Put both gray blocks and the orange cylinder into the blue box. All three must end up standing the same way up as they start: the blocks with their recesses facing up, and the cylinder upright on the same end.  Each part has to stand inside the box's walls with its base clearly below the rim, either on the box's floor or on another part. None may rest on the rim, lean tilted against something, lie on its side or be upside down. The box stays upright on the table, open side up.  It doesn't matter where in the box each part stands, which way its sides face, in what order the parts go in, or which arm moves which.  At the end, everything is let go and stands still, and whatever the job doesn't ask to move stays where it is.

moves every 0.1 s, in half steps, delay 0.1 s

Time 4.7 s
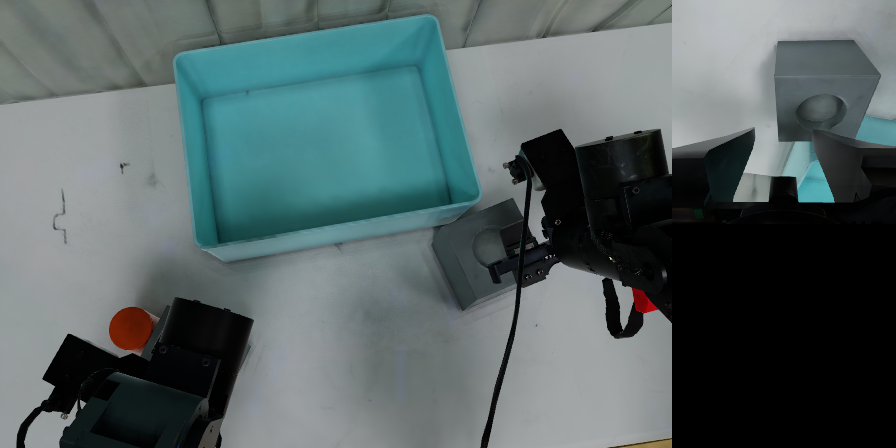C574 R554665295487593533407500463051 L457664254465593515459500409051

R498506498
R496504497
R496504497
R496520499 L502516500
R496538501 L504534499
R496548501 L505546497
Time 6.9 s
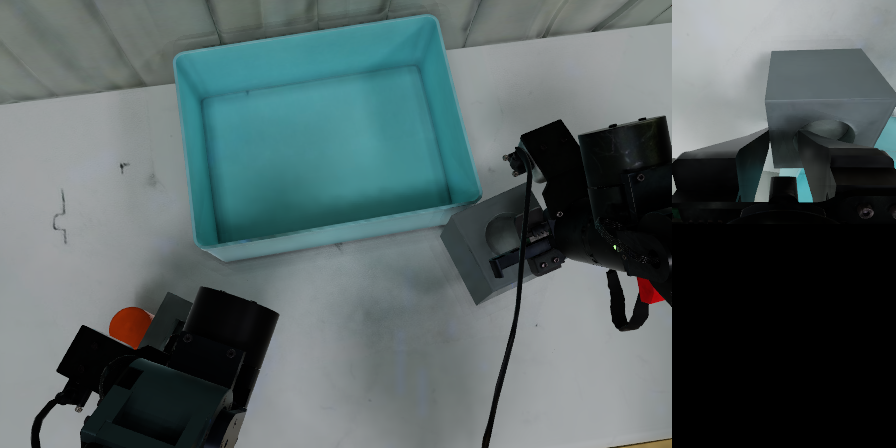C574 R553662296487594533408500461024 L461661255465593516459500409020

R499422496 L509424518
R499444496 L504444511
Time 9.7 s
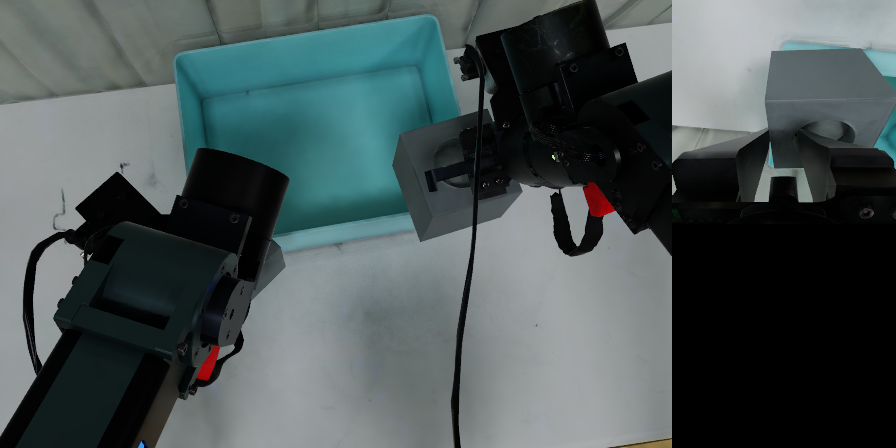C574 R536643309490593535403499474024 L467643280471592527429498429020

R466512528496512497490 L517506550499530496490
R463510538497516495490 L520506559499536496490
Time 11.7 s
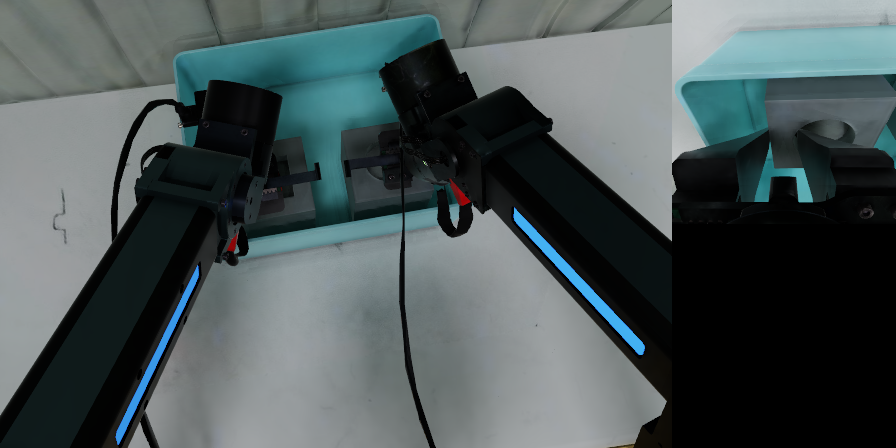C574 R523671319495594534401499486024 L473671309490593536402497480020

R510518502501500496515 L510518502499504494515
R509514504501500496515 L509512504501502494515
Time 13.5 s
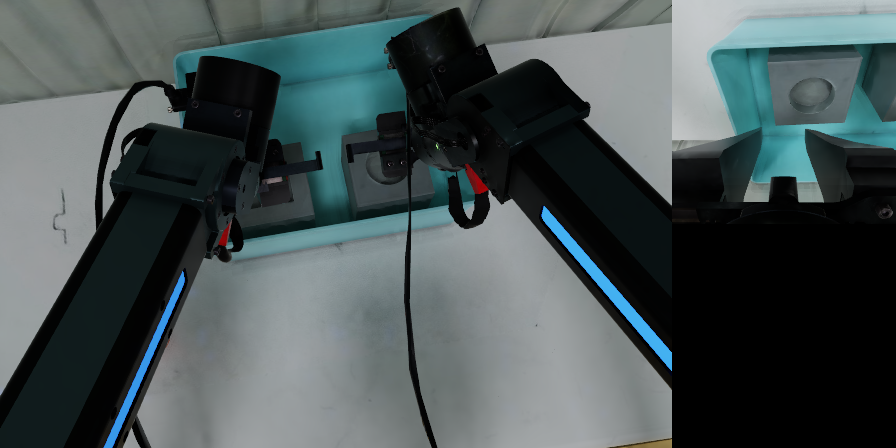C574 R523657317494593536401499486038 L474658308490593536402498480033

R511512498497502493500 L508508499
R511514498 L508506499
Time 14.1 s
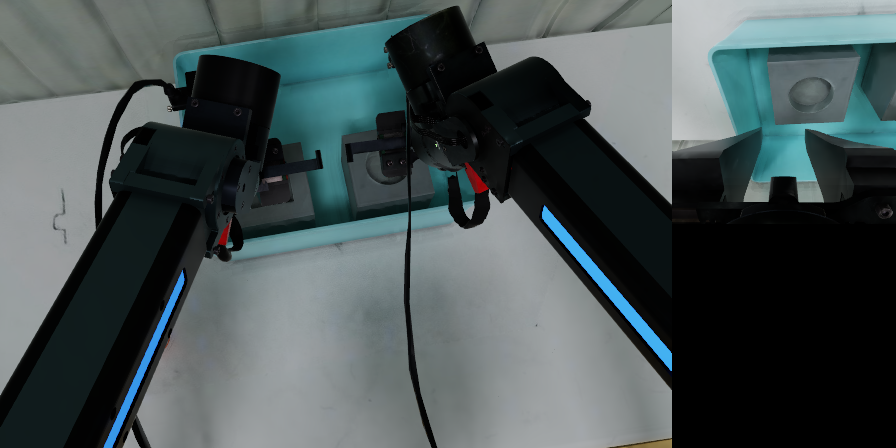C574 R523657317494593536401499486038 L474657308491593537402498480033

R511518498 L506508499
R511518498 L506508499
R511516498 L506508499
R511518498 L506510499
R511518498 L504508499
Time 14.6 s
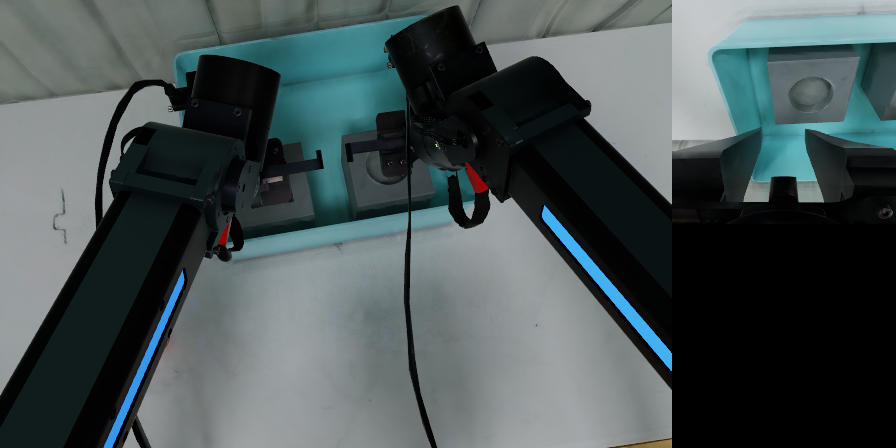C574 R523657317494593536401499486038 L474658308491593537402499481033

R511518498 L502506498
R511516498 L502506500
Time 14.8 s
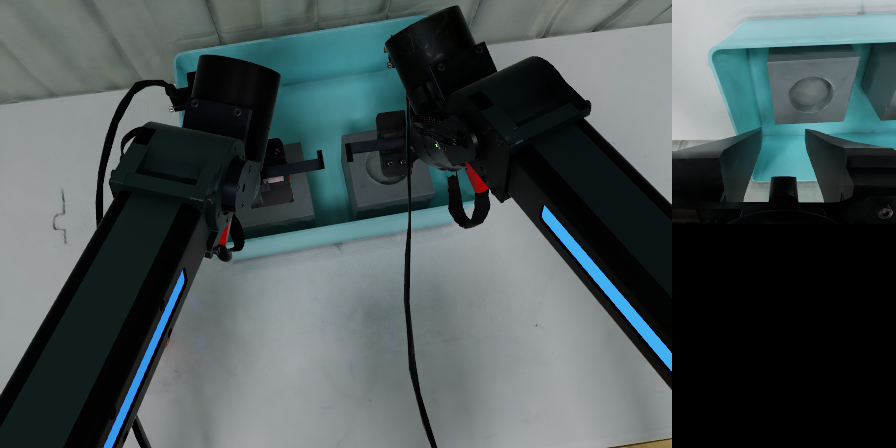C574 R523657317494593536401499486038 L475658308492593536402499481033

R511516498 L502506500
R527514487 L489510482504502499505
R543510477 L474512463508504499505
R558502472 L462506452514506501512
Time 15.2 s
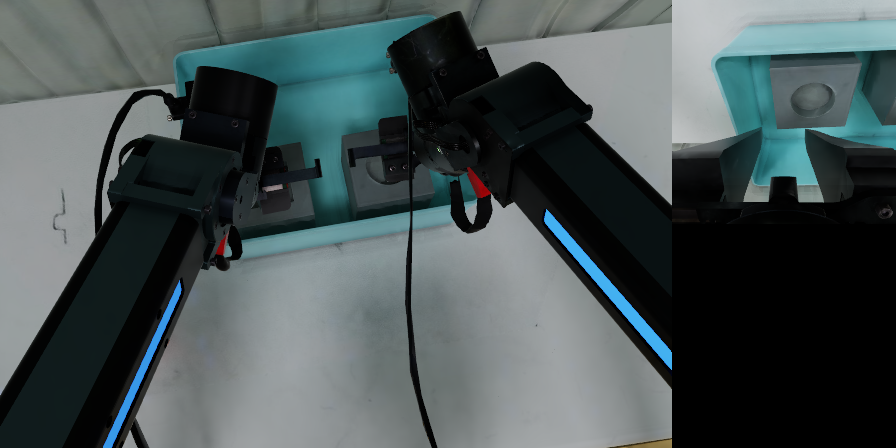C574 R525658315495594534401499487038 L473659304492593537402499481037

R562492473 L457498456520506502510
R560494470 L459500456518506501506
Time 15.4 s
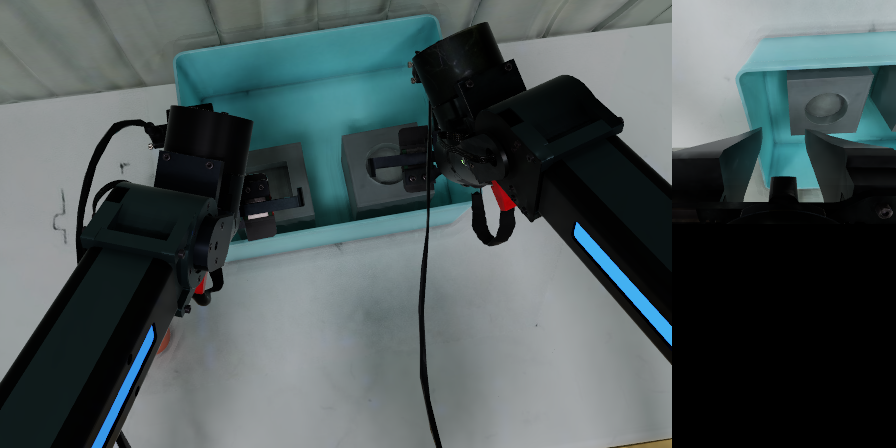C574 R530656312496594534401500488038 L469660299492591540402499482044

R559496466 L460502454518508501511
R561498465 L458502452518508501510
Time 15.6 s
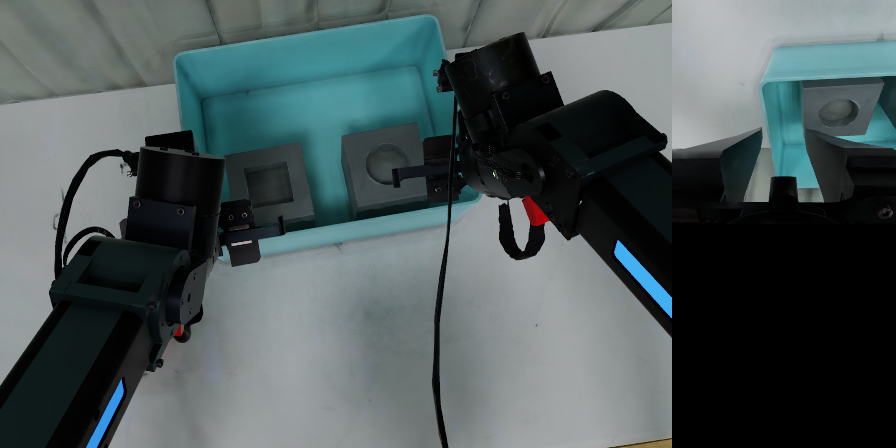C574 R535655309496594535401500488038 L465660293491589545402499483049

R563496465 L458502450520508500506
R545498478 L475498471516506499500
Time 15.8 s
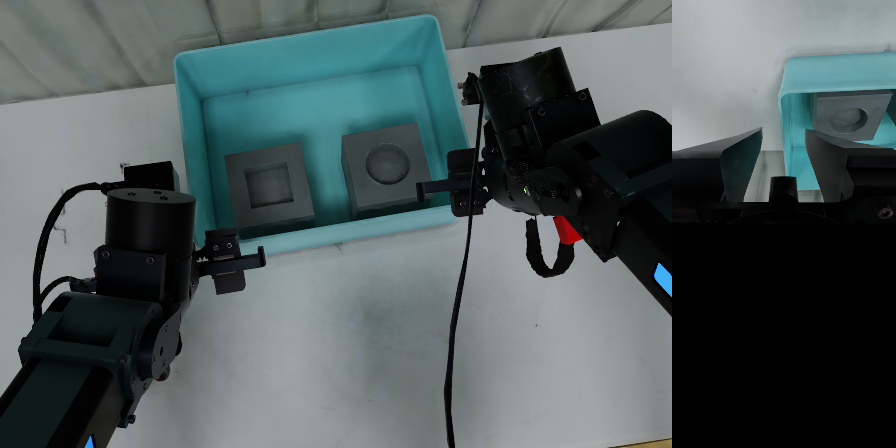C574 R540654305496594535401500488038 L460661288492587549401499484056

R538500481 L475498471514508501511
R539502477 L472498464516508501510
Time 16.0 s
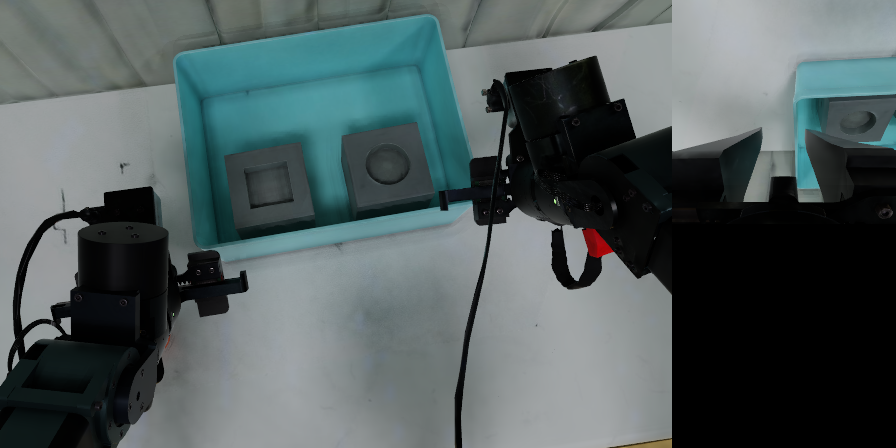C574 R544652303496593535401500488038 L457661284492585553401500485059

R545500476 L465502457514506501506
R538500481 L475498469514506501500
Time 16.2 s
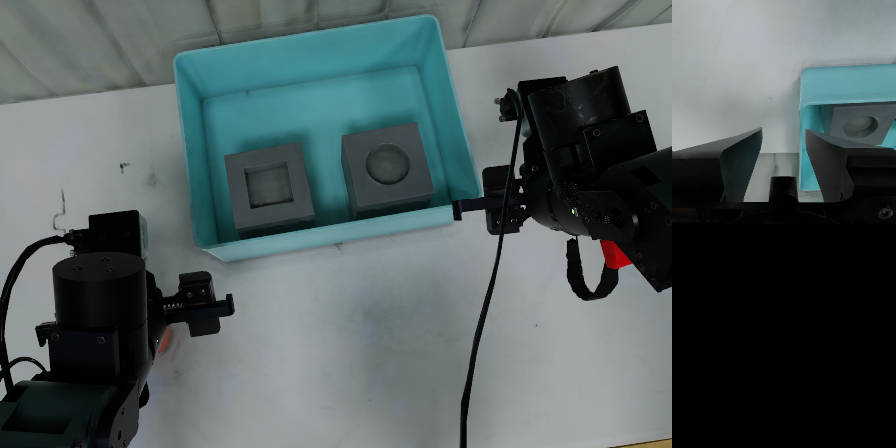C574 R547652301495594535401499488038 L454662279492583556401500486066

R523504488 L488496486510506500500
R518506489 L492496490508506499507
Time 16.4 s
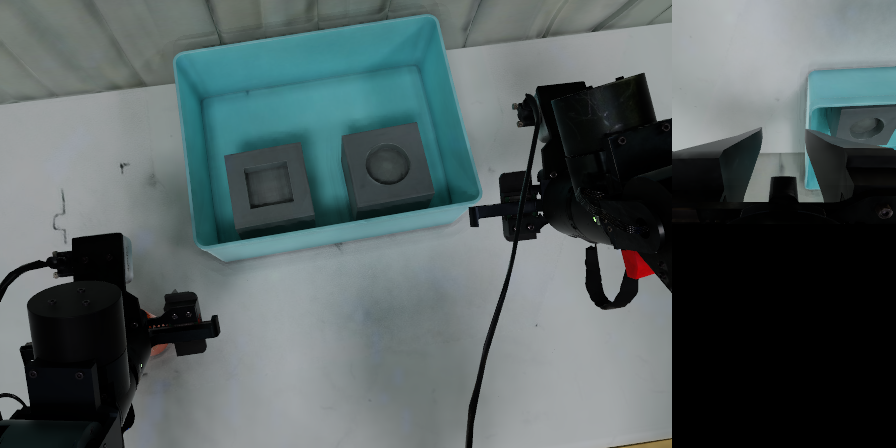C574 R550651300496593535401500488038 L451662277492581558401500487067

R518508491 L490498486508506499507
R518506491 L489498484506504499500
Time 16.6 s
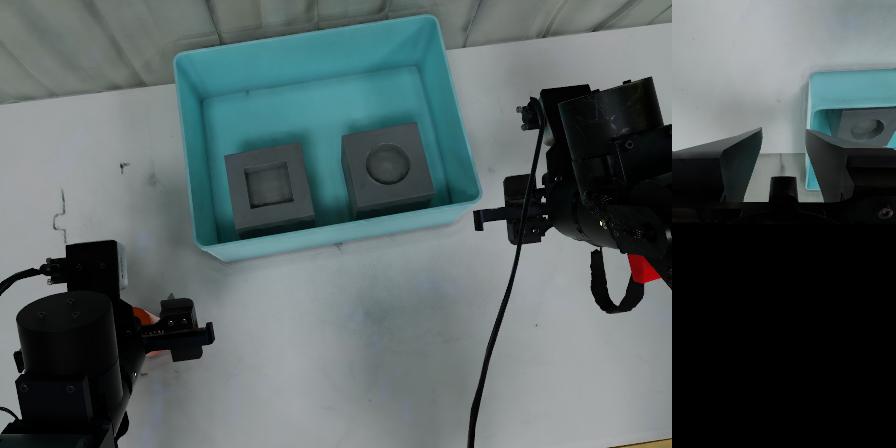C574 R551651299495593535401500488038 L450662275493580560401500488071

R516506493 L492498488506504499500
R514506492 L494498491506504499500
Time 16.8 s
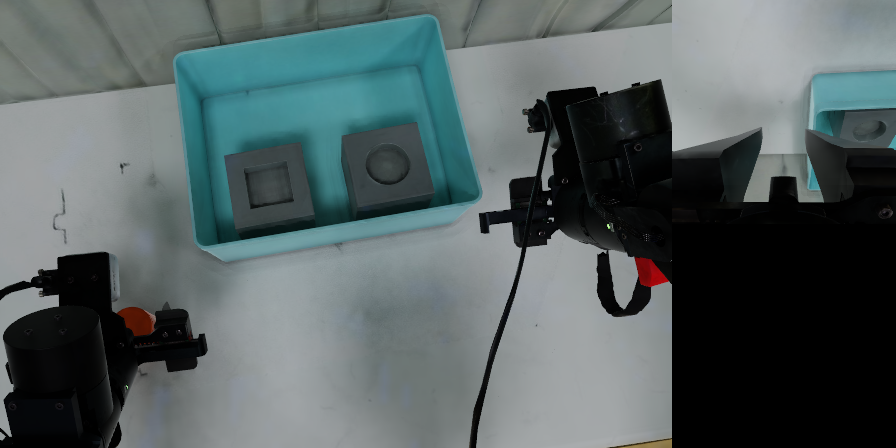C574 R552651298495593535401500488038 L449662274492579561401500488073

R514508492 L496498491506504499500
R513508494 L496498491506504499500
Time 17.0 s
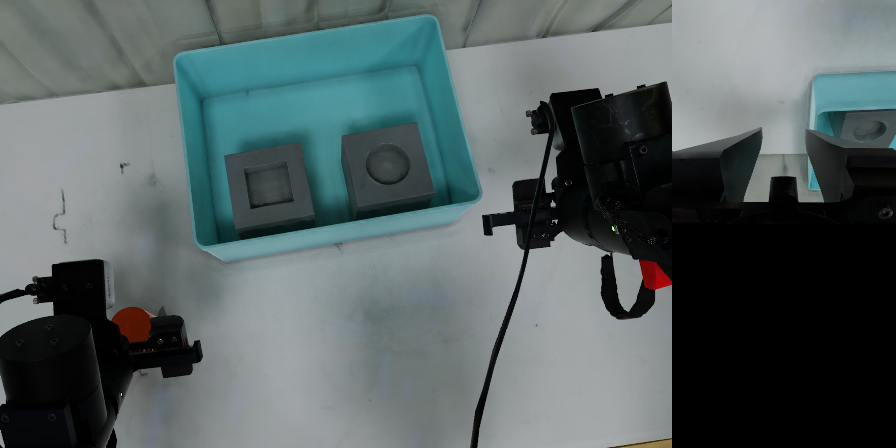C574 R553650298495593535401500488038 L448662272493578562401500489073

R515506495 L494498491506504499500
R513506496 L497498495504504501500
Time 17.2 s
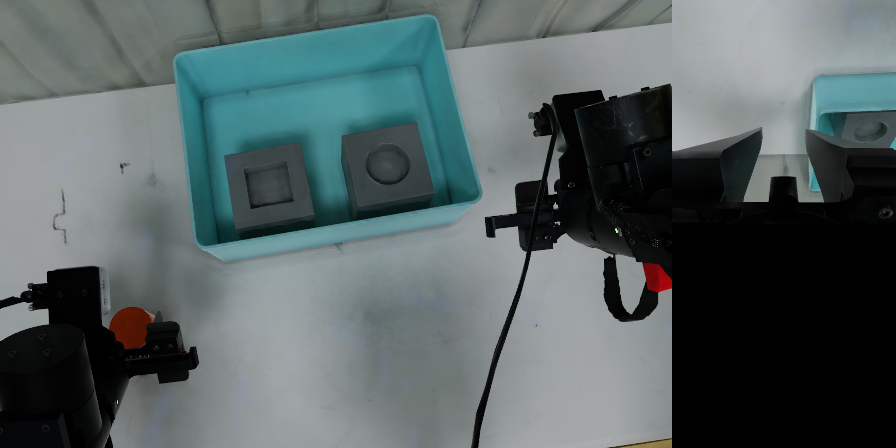C574 R553650297495593535401500488038 L447662271493578563401500489073

R509508496
R507508495 L504496503
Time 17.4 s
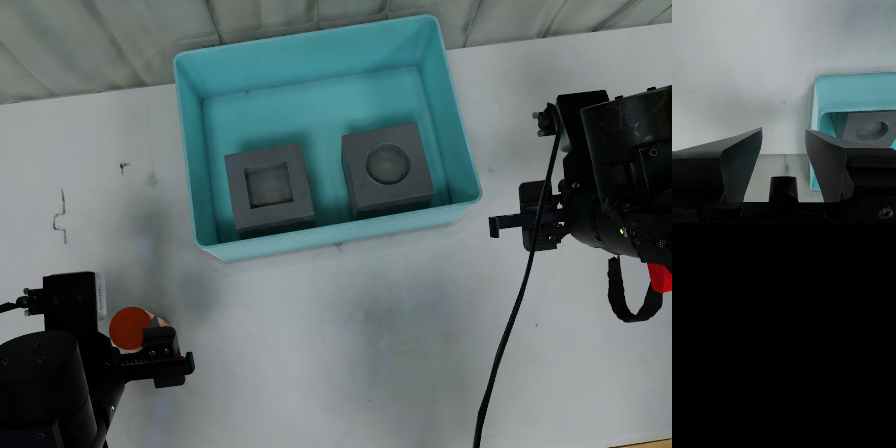C574 R554650297495593536401500488038 L446662270493577563401500489073

R507508497 L504496503
R507508497 L504496503
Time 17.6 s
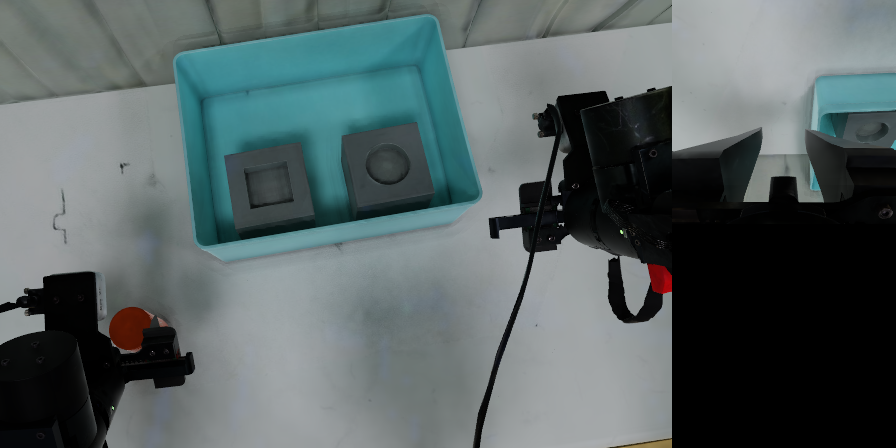C574 R554650297495593535401500488038 L446662270493577563401499489073

R507508497 L504496503
R507508497 L504496503
R507508497 L504498503
R507508497
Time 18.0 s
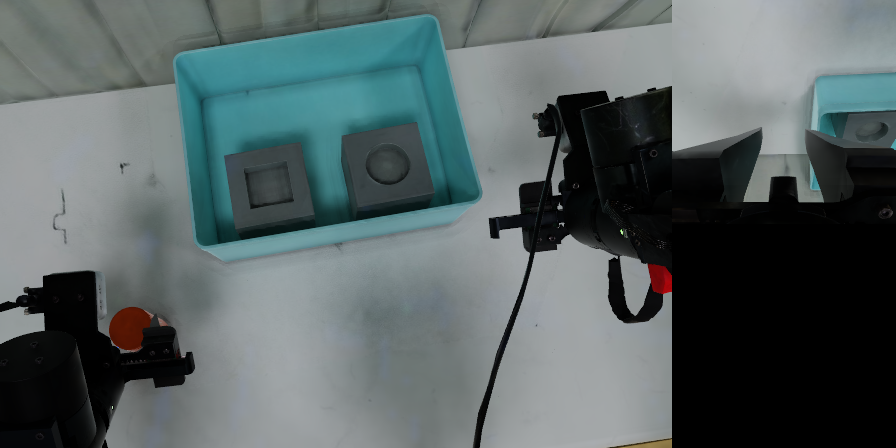C574 R554650297495593535401500488038 L446662271493577564401499490073

R506508499
R504506499
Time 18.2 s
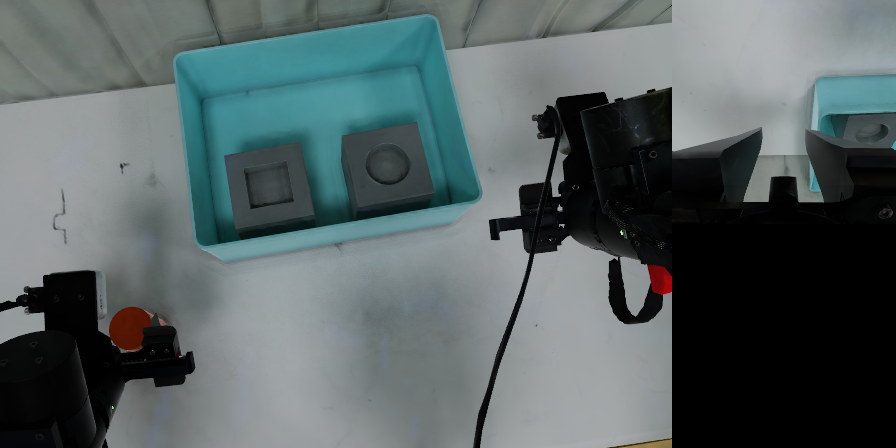C574 R554650297495594535401500487038 L446662271493577564400500490073

R504504499
R504504499
R504504501
R502504500
R502504500
R504504501
R502504500
R502502500
R504504501
R502504500
R502504500 L500516500504500499500
R502504500 L498534502508500499500
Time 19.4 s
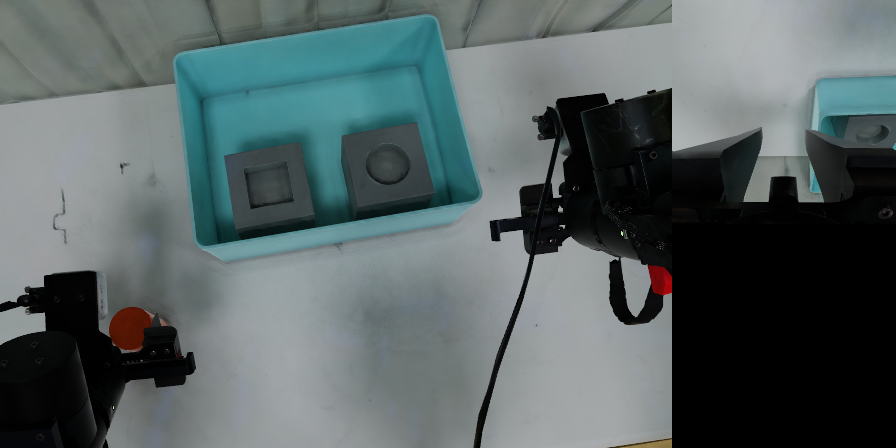C574 R554651297496594535401500487038 L447662271494577564400500490073

R504504501 L497546504510500500500
R502504500 L497546508514500503500
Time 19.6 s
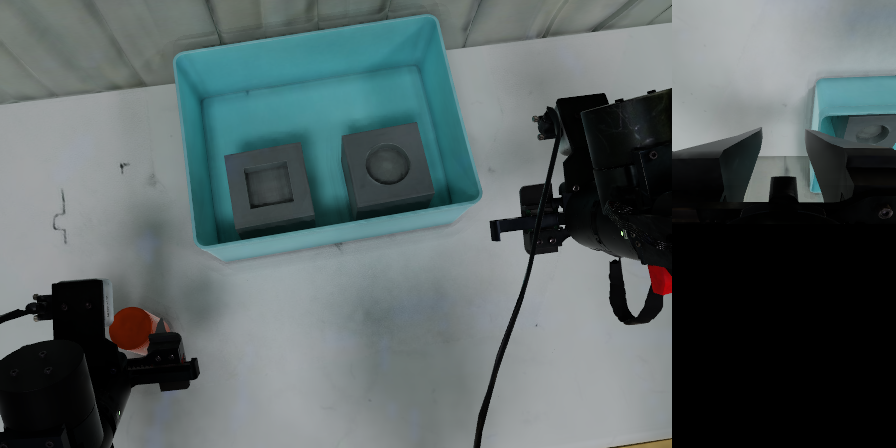C574 R554651297496594535401500487038 L447666270494575565400500491073

L496542509512500502500
L496536509508500501500
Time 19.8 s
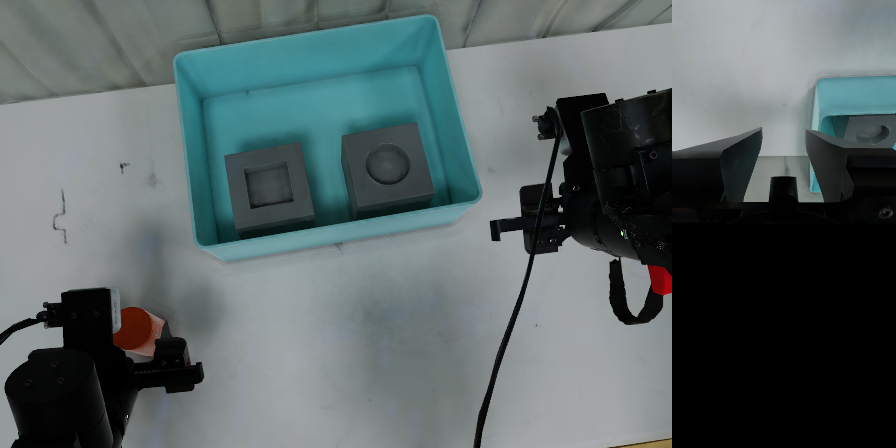C574 R554651297496594535401500487038 L447672270494574568400500491073

L497524508
L497518504
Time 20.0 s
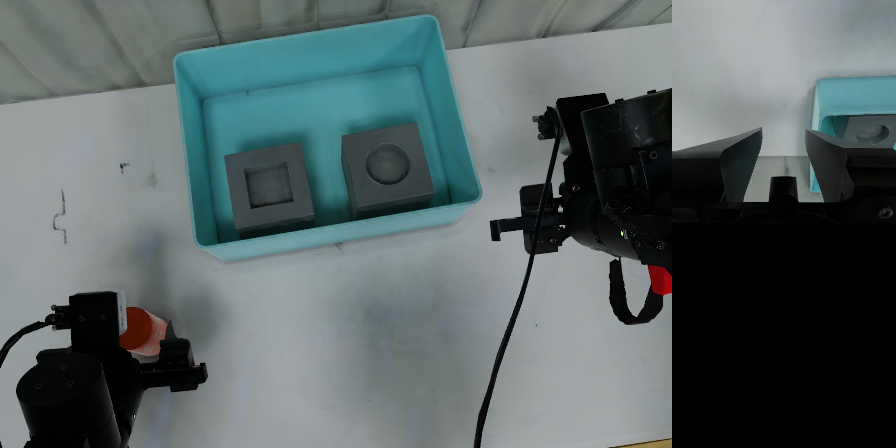C574 R554651297496594535401500487038 L447675271494572569400500491073

L498510502502498500460
L496504501500498500460
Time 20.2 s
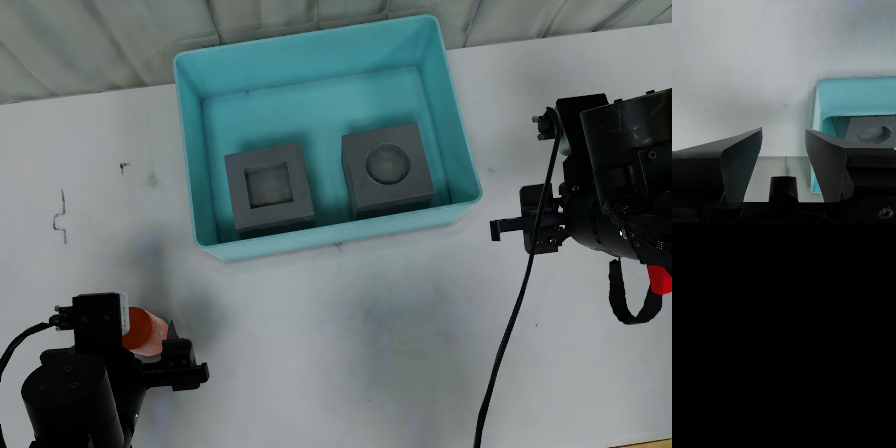C574 R554651297496594535401501487038 L447676271494572570400500491067

L496502499500498500460
L498502500498498500460
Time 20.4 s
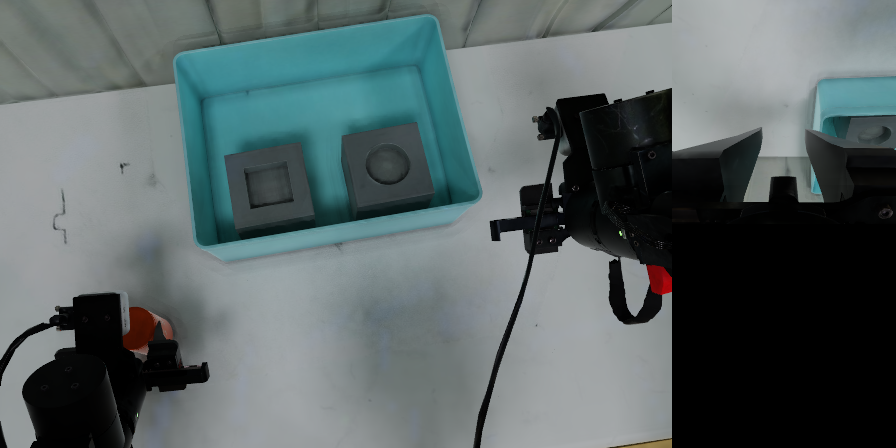C574 R554651297496594535401501487038 L447676271494571570400500491046

L498502500500498500460
L498502498500498500460
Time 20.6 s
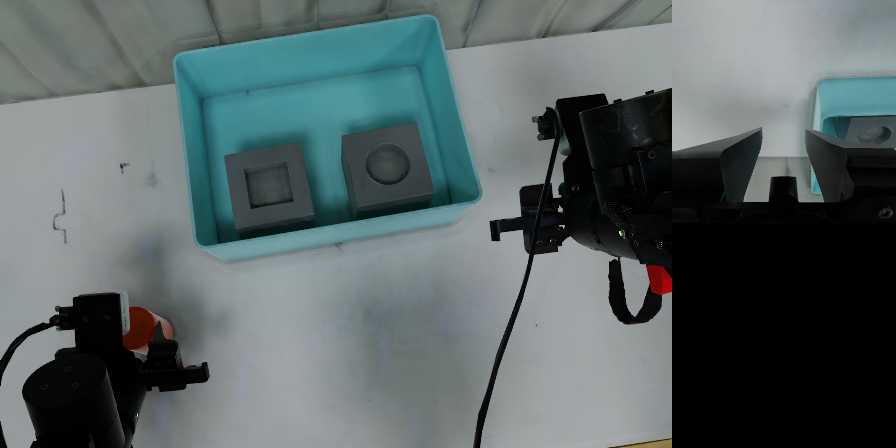C574 R554651297496594535401501487038 L447676271494571570400500491046

L498482500
L500464502
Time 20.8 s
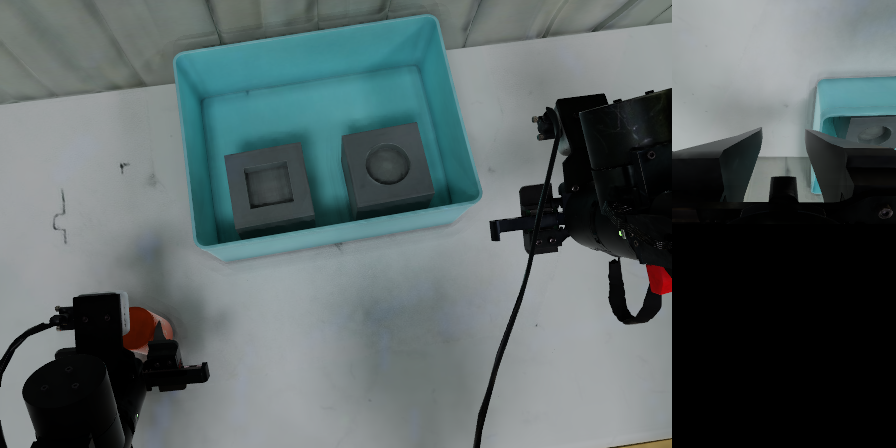C574 R554651297496594535401501487038 L447676271494571570400500491046

L502438511
L507424518
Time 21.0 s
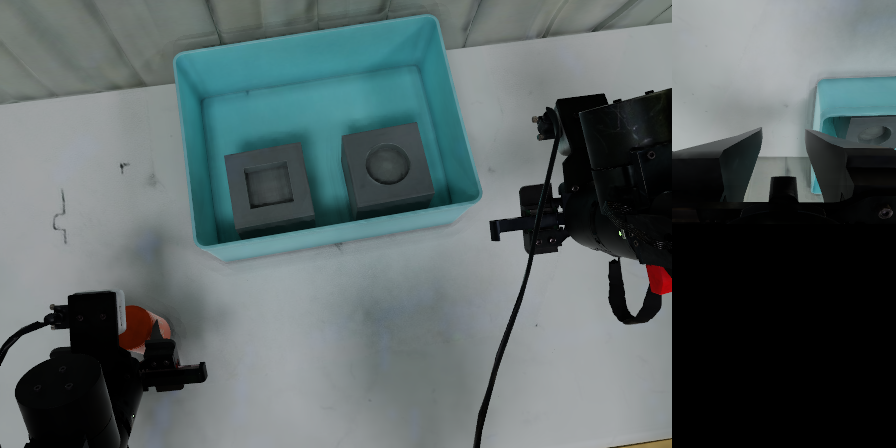C574 R554651297496594535401501487038 L447672272494571570400500492046

L511414526
L513412531
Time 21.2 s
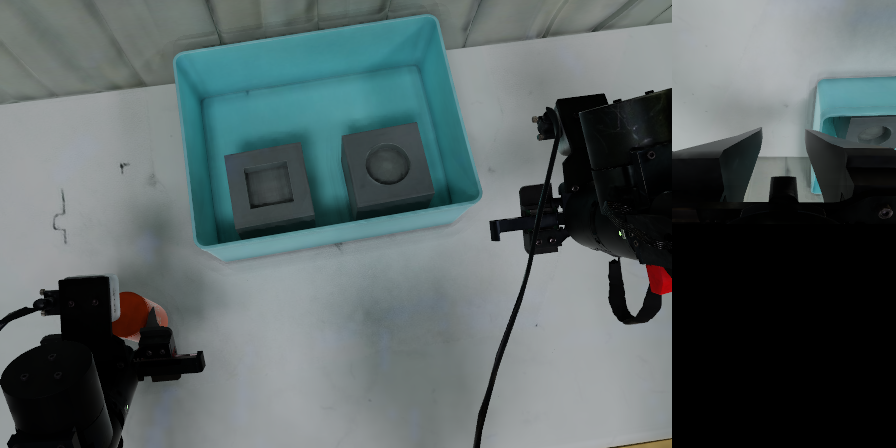C574 R554651297496594535401501487038 L448664274495570571400500492046

L511420528
L510432524
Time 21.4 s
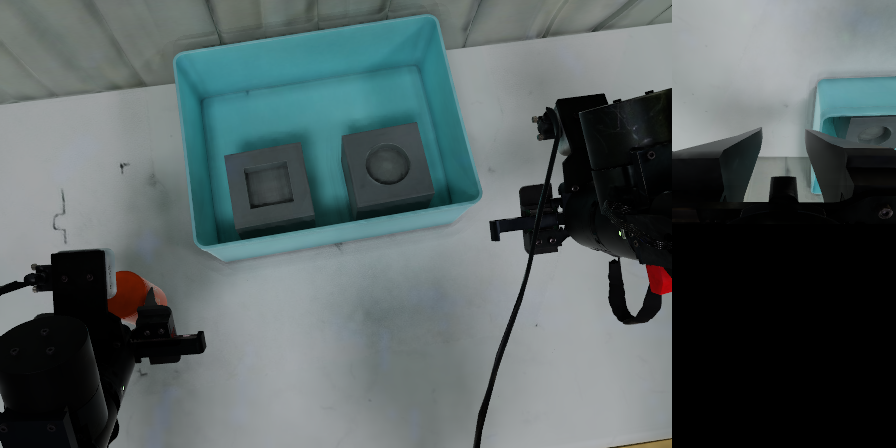C574 R554651297496594535401501487038 L450655278495570571400500493046

L505454515
L504464511
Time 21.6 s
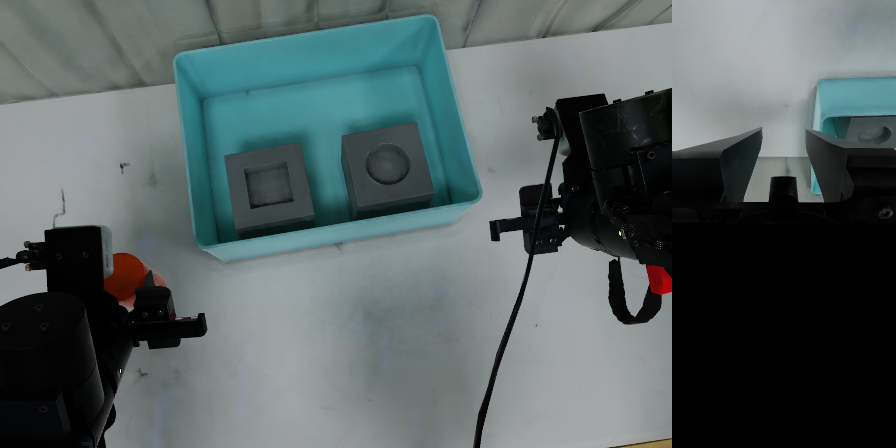C574 R554651297496594535401501487038 L451650280495571570400500492046

L499480506
L497488504
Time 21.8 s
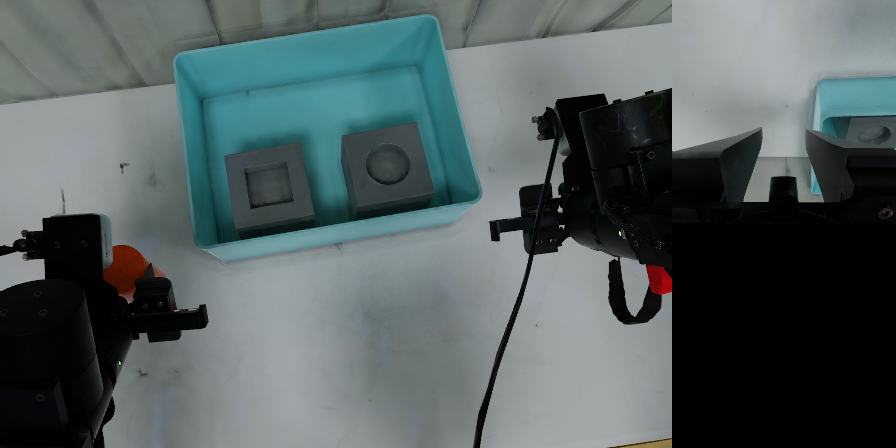C574 R554651297496594535401501487038 L452646281495572570400500492046

L494494501
L495494503
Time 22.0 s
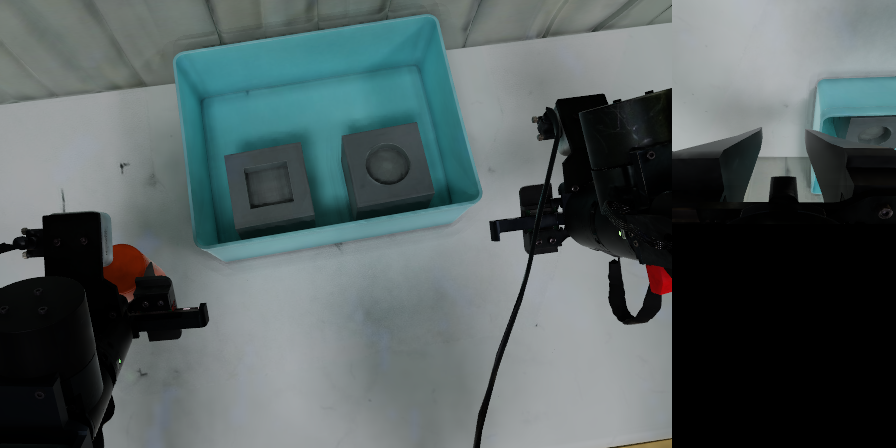C574 R554651297496594535401501487038 L452646281495572569400500492046

L495494503
L495494503
L495494503
L495492503
L495492503
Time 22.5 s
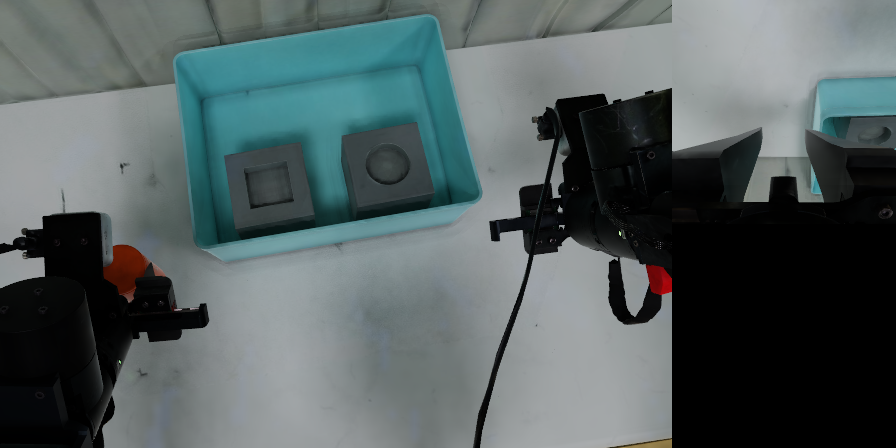C574 R554651297496594535401501487038 L452646281495572569400500492046

L495494503
L497494504
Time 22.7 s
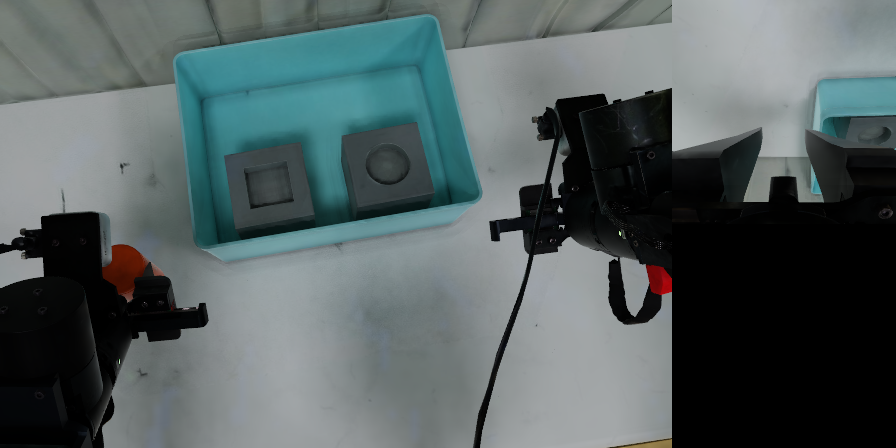C574 R554651297496594535401501487038 L452646281494572569400500492046

L497494504
L497494504
L508496524
L518496546
L529498564500496500490
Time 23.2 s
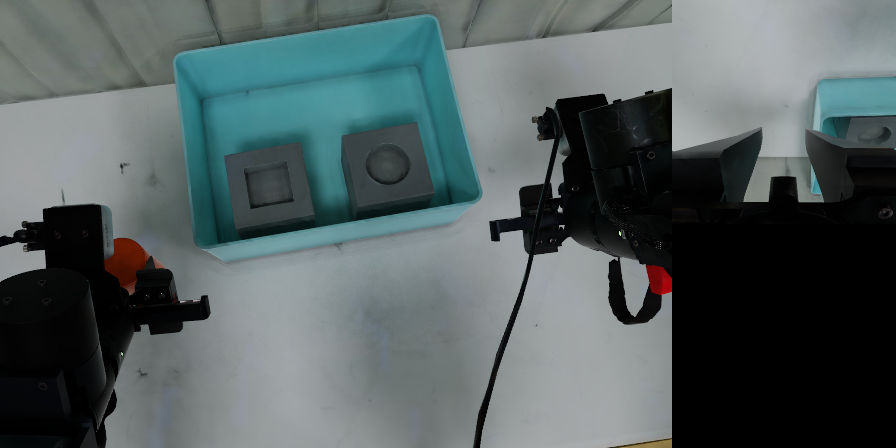C574 R554651297496594535401501487038 L453646284494572569400500491046

L530500569
L530502569500494500490
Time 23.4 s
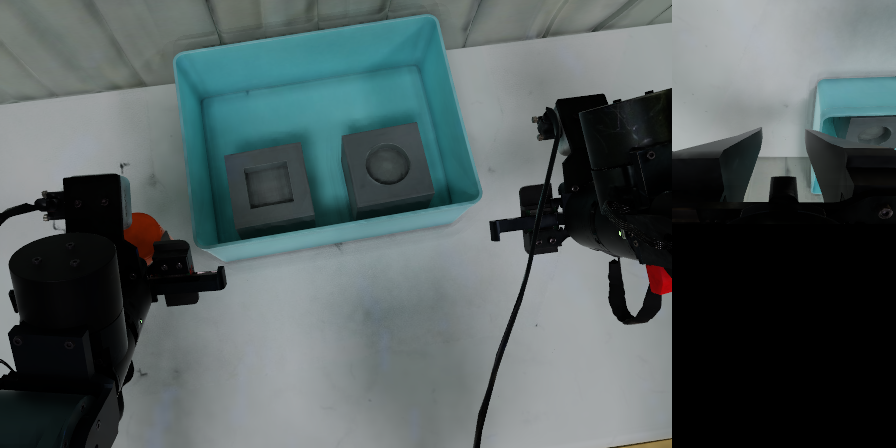C574 R554651297496594535401501487038 L456645290494572569400500491046

L517504542
L519502542
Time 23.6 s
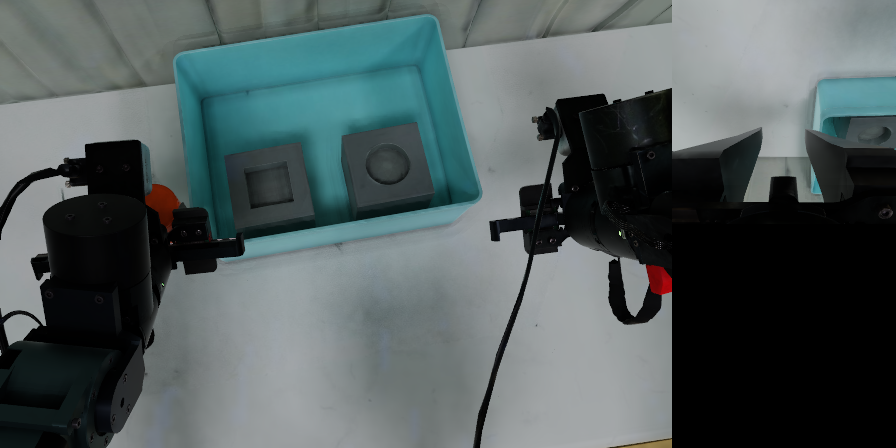C574 R554651297496594535401501487038 L459645296493572570400500490046

L522502555498494500490
L530504567
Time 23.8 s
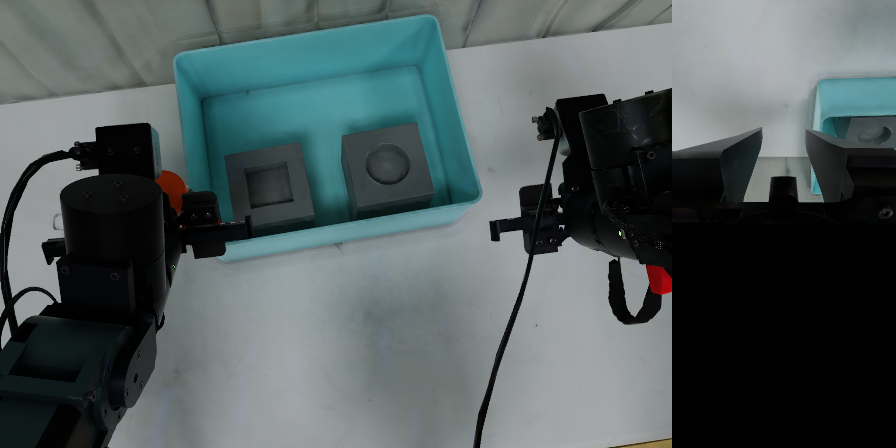C574 R554651297496594535401501487038 L461645301492572569401500489046

L522506547
L520506546498494502490
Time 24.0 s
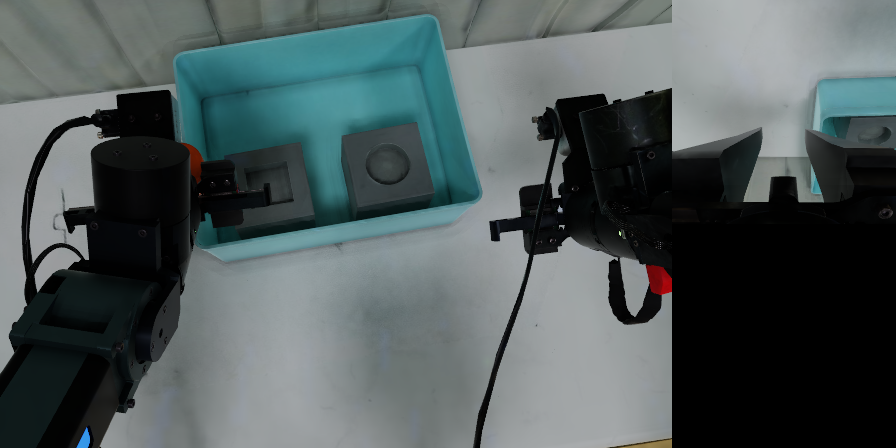C574 R554651297496594535401501487038 L464645307493572569401501489046

L522504557498494502490
L530506567
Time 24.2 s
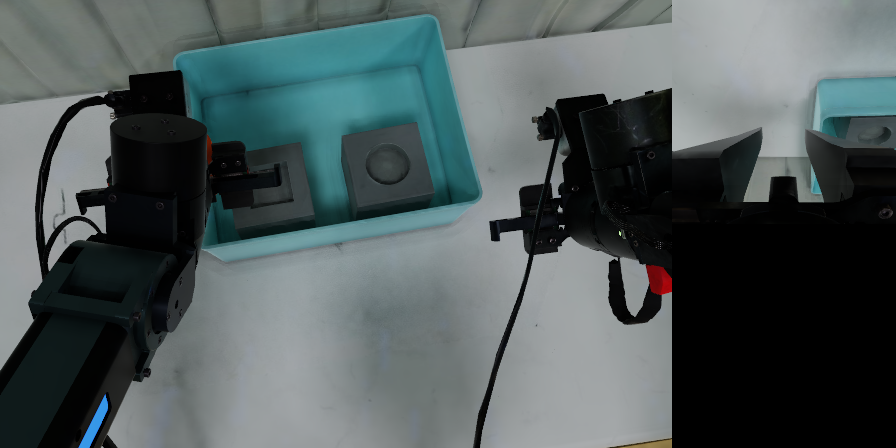C574 R554651297496594535401501487038 L466645312491572569401500487046

L520508544498496502490
L518510544498494502490
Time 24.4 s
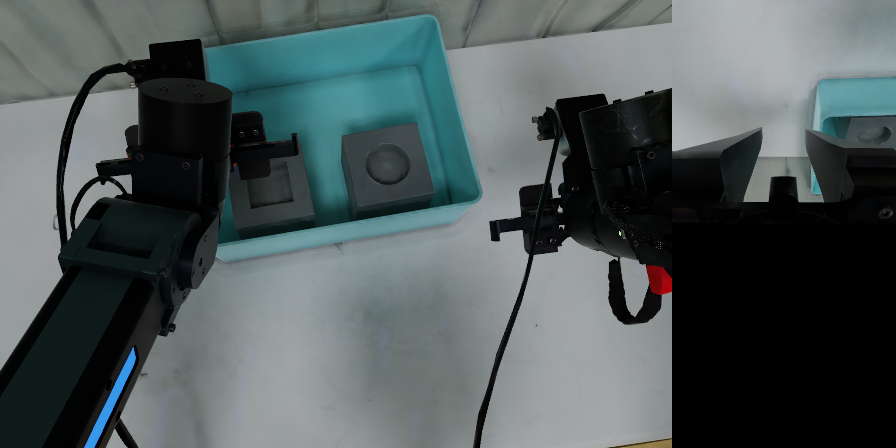C574 R554651297496594535401501487038 L470645318491572569401500487046

L522508557498494502490
L528508566498494500490
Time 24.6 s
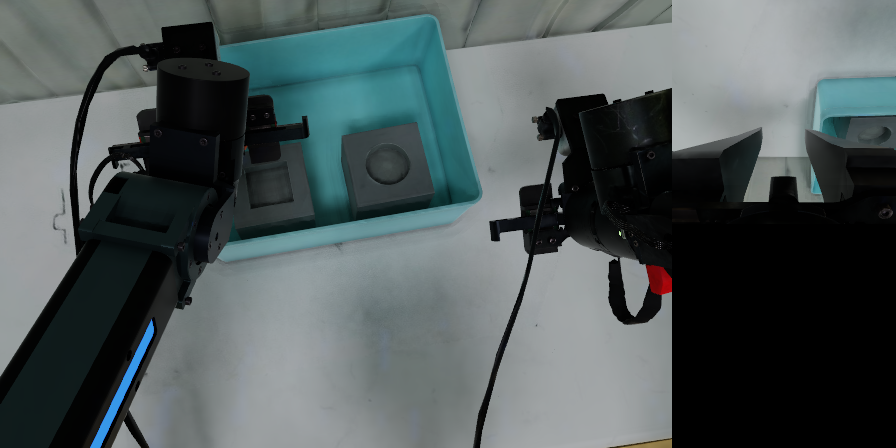C574 R554651297496594535401501487038 L472645323490571569401500486046

L520512544
L519522542496496501490
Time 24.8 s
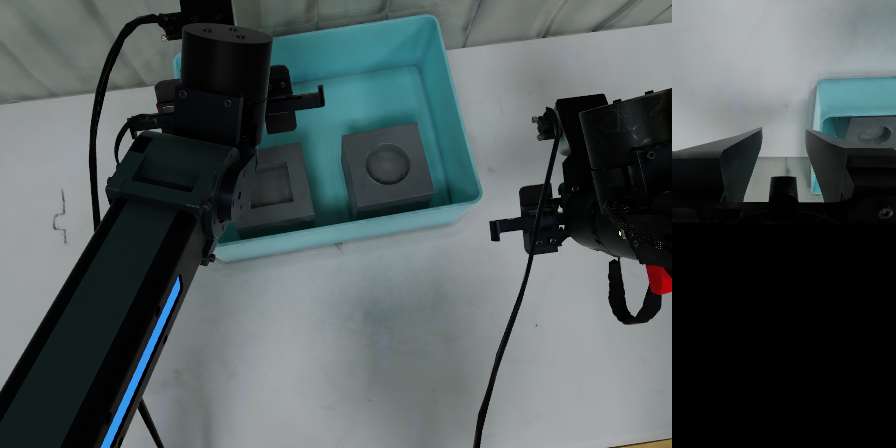C574 R554651297496594535401501487038 L475645329490571569401501485046

L521530553497494504490
L528538560497494504490
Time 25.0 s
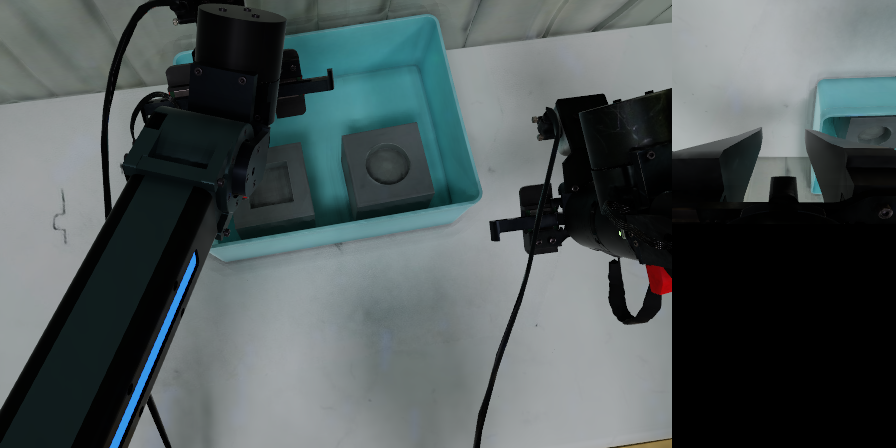C574 R554651297496594535401501487038 L477646334489571569401501484046

L518534534496496501490
L507552516496496501490
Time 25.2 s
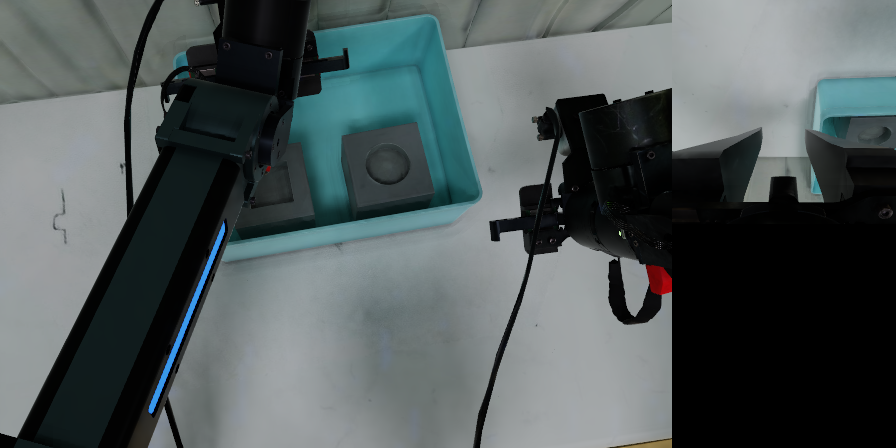C574 R554651297496594535401501487038 L480649340489571569401500483046

L499566516
L502580521
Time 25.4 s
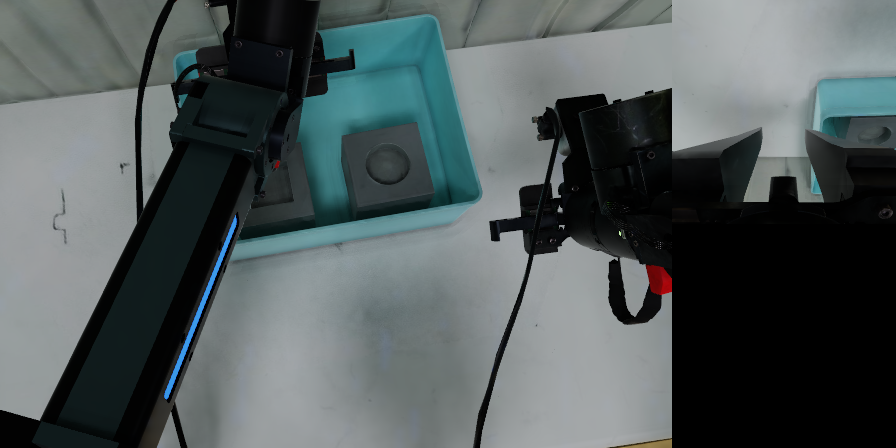C574 R554651297496594535401501487038 L481653341488572569401500483046

L502586513
L499580506
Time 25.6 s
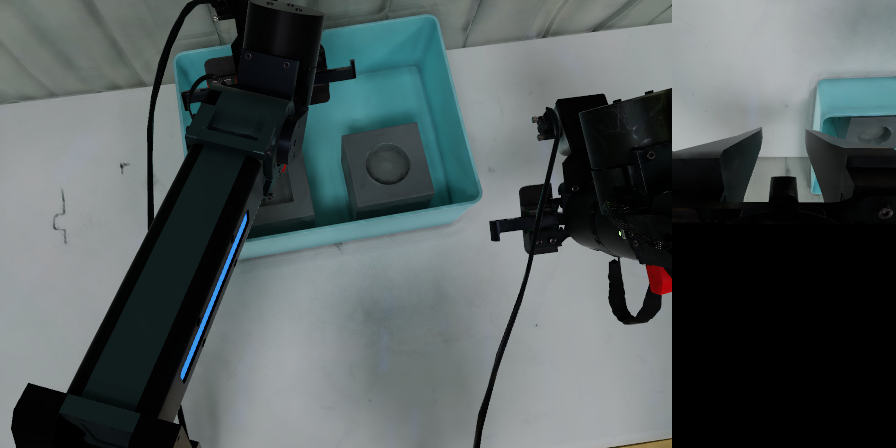C574 R554651297496594535401501487038 L481659342488573568402500482046

L497564504
L495556503
